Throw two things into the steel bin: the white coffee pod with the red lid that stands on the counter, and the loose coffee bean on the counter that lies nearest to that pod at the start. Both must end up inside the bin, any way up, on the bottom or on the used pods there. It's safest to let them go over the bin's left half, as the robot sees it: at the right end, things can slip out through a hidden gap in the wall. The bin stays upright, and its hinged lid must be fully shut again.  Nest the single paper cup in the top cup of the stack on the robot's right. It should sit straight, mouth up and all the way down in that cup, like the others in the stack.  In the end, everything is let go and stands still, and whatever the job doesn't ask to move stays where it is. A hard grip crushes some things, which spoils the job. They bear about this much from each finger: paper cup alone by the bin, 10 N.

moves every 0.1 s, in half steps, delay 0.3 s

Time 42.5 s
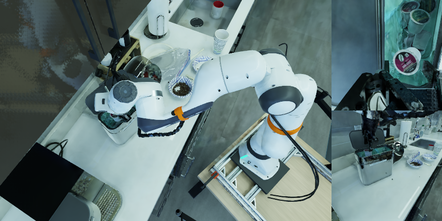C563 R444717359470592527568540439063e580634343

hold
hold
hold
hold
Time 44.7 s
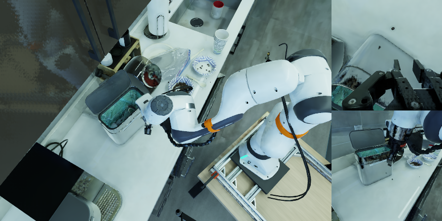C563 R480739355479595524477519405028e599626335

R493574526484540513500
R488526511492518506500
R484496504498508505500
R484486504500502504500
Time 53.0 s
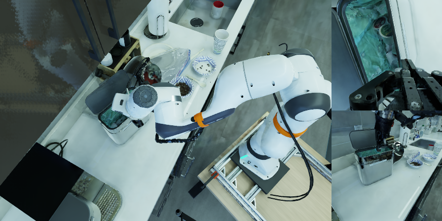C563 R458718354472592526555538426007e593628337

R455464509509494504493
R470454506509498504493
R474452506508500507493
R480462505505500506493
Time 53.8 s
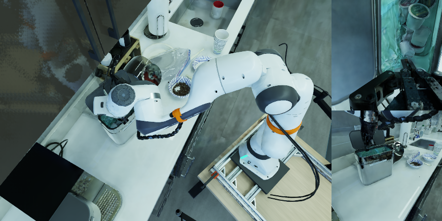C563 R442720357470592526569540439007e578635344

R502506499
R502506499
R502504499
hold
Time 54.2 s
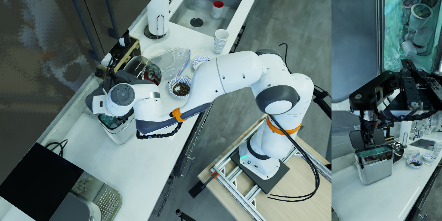C563 R441719357470591527569541440007e578635344

hold
hold
hold
R502502499500500500533
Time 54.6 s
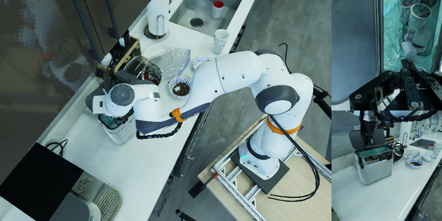C563 R441719357470592527568540439007e578635344

R501500502500500500533
R501500502500500500532
R501500502500500500522
R501500502500500500513
hold
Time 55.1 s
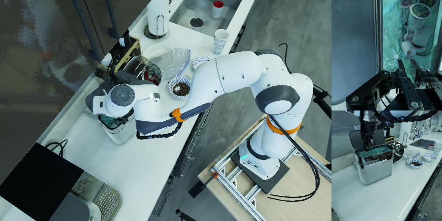C563 R442720357470592527568540439022e578635344

hold
hold
hold
hold
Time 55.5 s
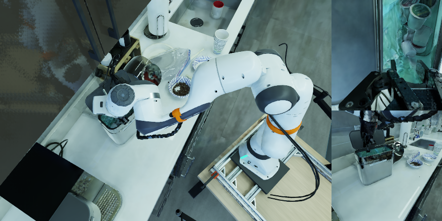C563 R442720357470592527568540439040e578635344

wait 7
R504462521501496511509
R506426544501492520509
R515394564501488529515
R525376572500486531508
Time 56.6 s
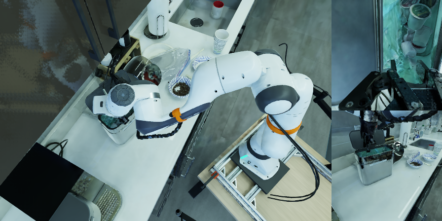C563 R441719357470592527568540439041e579635344

R516390577498484532518
R505408580499484534511
R476458577497484529516
R455500574496484522507
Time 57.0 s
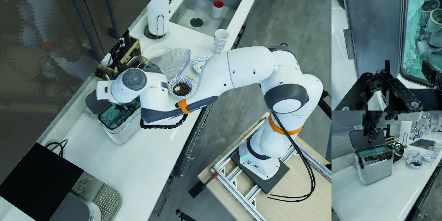C563 R440705367456586526564550442058e585632344

R452534556496488513506
R452550538496492509500
R456552524496494504500
R460544518497496504500
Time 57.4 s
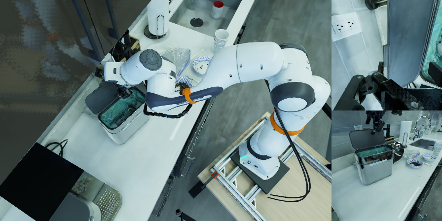C563 R438697379443579523560559446076e590630345

R467524514
R474512511
R479504506
R481500503
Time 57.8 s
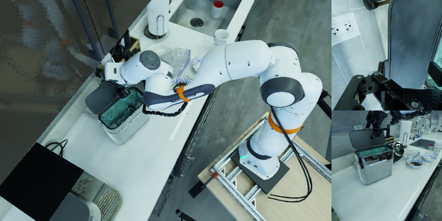C563 R435705383440578520559560446076e585632349

R481500503
R481500503
R484500504
R487500505
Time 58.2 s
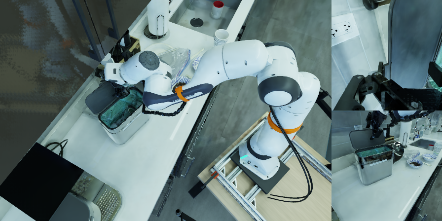C563 R434706383440578520559560446076e584633350

R493500504
R497498504
hold
hold
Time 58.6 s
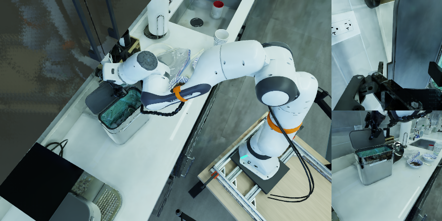C563 R432706383440577520559560446076e582634350

R504500498
R504500498
R504500498
R504500500
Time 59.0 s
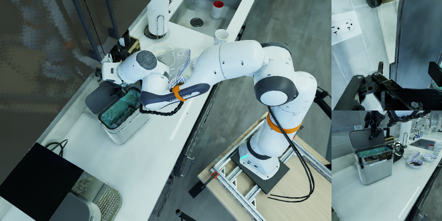C563 R431706384439577520559560447076e582634350

R504500500
R504500500
R504500500
R512500492
R518498486
R530492476498500496500
R542486468
R552476460495502491486
R559470457495506485486
R565472456496510479475
R568482452496510475485
R566490453499514476478
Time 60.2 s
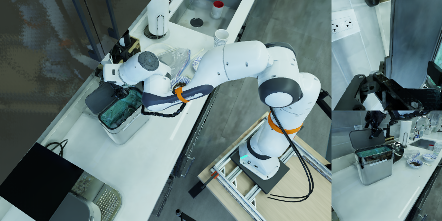C563 R434704381440578520560560447068e585632348

R566496453501516475487
R565508451508518480494
R565518451512518485500
R563536452516518492500
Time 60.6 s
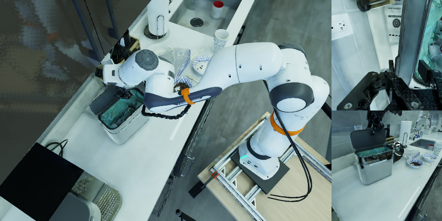C563 R442700375450584522565553445042e590630343

R565550451518516495500
R561560460517512503500
R556566465513510507500
R545560475507506510500
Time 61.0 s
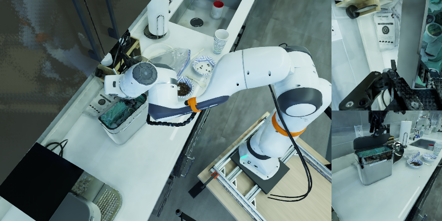C563 R449703368458586530565552444039e593628340

R537556481504504507500
R529542486501504506500
R523530488500504504500
R523518484500504504500
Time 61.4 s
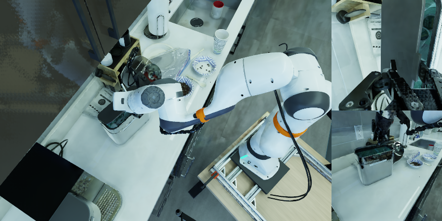C563 R455713363459583537563555446039e595627337

R528508479500504504500
R541488466501504506500
R554468452501502506500
R565434442495502498500
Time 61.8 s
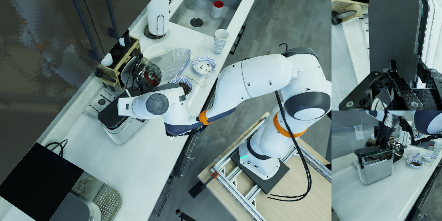C563 R458719362459583537563555446039e596627336

R576408437486504489500
R564422454487504488500
R545448473494502492500
R526480489
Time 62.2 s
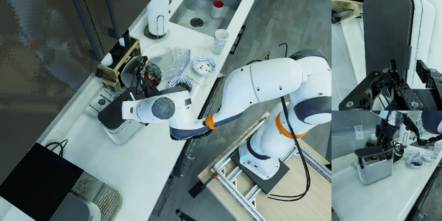C563 R463715356459584536563555445039e602626333

R516504496496500496500
R512512496496500496500
R509510495496500496500
R506506495
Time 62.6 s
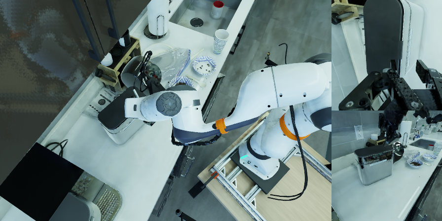C563 R468705352461585535564552443039e610625328

R504502496
R503500496
hold
hold
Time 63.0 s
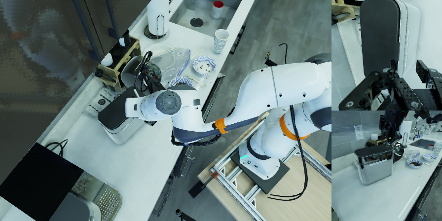C563 R469706352463587534565550442039e610625328

hold
hold
hold
hold
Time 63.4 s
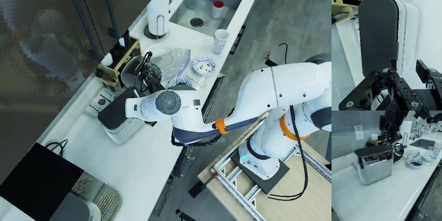C563 R469707351463587533565550442039e610625328

hold
hold
hold
hold
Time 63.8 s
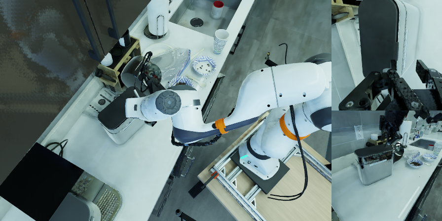C563 R469707352463587533565550442039e610625328

hold
hold
hold
hold
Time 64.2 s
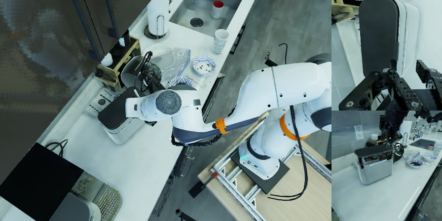C563 R470706352463587533565550442039e610625328

done
